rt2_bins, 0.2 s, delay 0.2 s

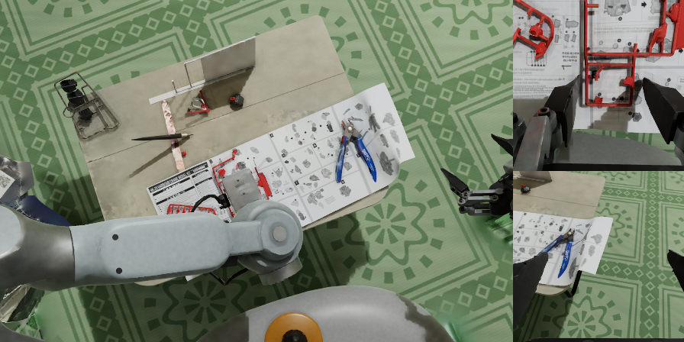R 302 -327 198, 78 23 -59, 28 -96 0, 92. L 323 15 18, 20 3 -98, 12 -99 0, 52. Camera 174 47 1138, 20 -6 -98, -29 -96 0

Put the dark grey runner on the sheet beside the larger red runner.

0 128 128 128 128 128 128 0 147 144 156 128 128 134 108
